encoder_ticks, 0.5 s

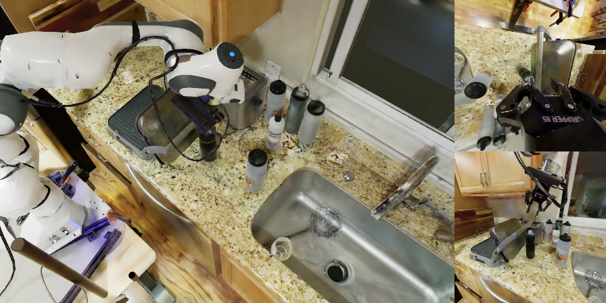R joints -34 7 1 -103 19 97 -40, 493 -227 598, -2 38 -93, -3 93 38, 46. Camera 55 -740 1436, 40 36 -84, 66 -75 -1
1659,2129,2058,872,2260,3153,1597,46

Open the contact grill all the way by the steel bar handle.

done
